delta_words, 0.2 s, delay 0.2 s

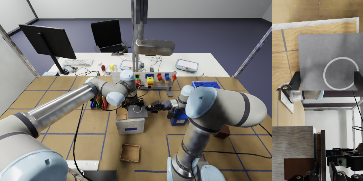R 74 697 471, -98 0 -20, 0 -100 0, 21. L -17 695 467, 10 99 0, 99 -10 3, 87. Camera 926, 0 73 68, 100 0 0

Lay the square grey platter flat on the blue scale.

R left 6 down 1 near 1 cw 1 close 21 L left 6 up 10 tipaway 0 open 1
